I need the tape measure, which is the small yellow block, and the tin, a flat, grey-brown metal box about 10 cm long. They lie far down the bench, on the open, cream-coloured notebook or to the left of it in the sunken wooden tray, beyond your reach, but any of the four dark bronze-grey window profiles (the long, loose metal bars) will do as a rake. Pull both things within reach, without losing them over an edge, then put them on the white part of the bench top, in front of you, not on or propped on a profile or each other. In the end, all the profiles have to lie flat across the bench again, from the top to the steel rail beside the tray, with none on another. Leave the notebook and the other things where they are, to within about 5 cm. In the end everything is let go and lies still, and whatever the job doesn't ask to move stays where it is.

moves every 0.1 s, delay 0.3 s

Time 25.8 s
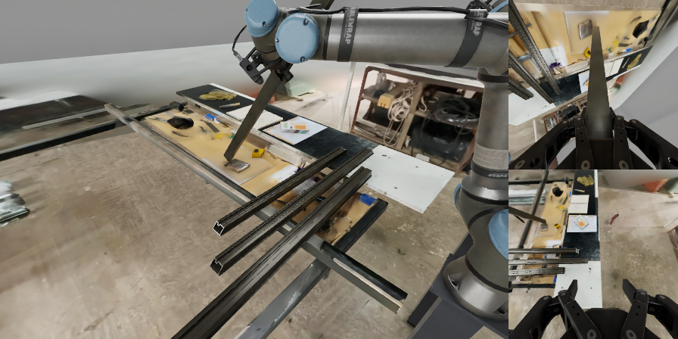C535 R679558505466588534573501569088 L519560471519561577438447558045

L501481499503499503490
L500474499504498504490
L500471500504496504490
L500472500503495504490
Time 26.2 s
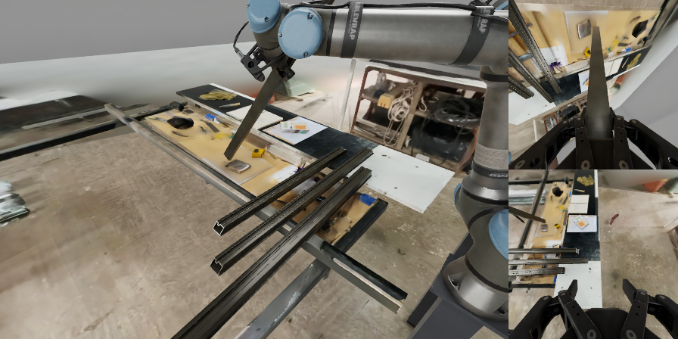C535 R679558505466588534573501569088 L519558471518561577439446557045

L500469499503499509490
L500465499503504515490
L500460499502507520490
L500460499501506520490
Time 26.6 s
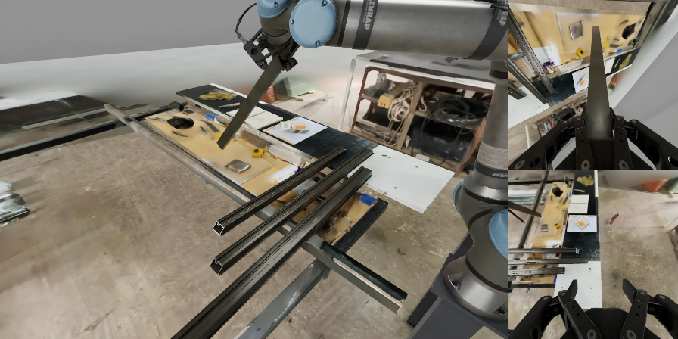C535 R679558505466588534573501569088 L519548471512558580439440552045

L501460500501506520490
L501460500500506521490
L501460500499505522490
L501460499498504522490
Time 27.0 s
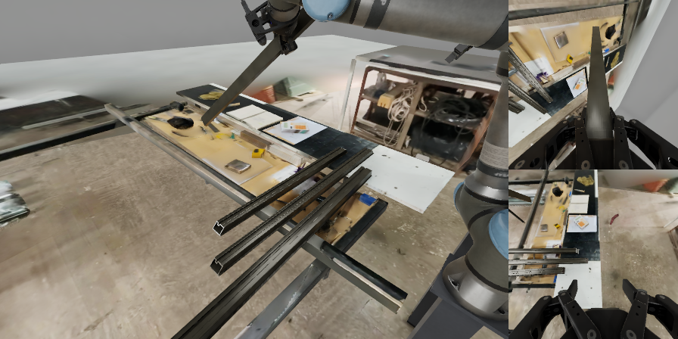C535 R679558505466588534573501569088 L519535471504558581459427554045

L501460499498503522490
L501459499497503522490
L501473500498501514490
L501488500499501506490
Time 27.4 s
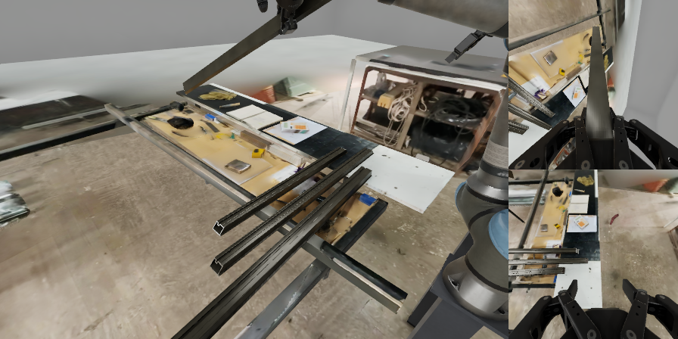C535 R679558505466588534573501569088 L519521471493559580483420557045

hold
hold
hold
hold
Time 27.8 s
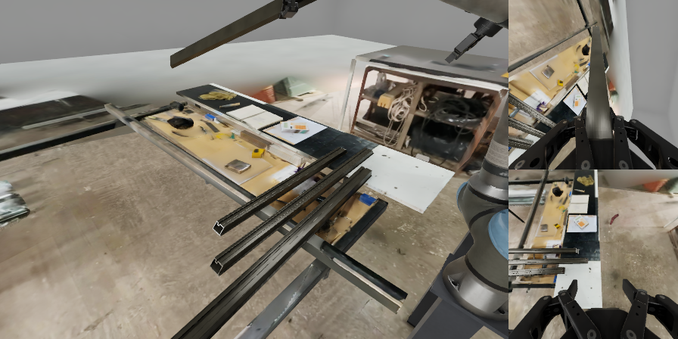C535 R679558505466588534573501569088 L519513471485559579497420559045

L499503501
L495515505498499500490
L490533511495498501490
L485553519492497502490
L483568524490497504490
L482581529488496505490
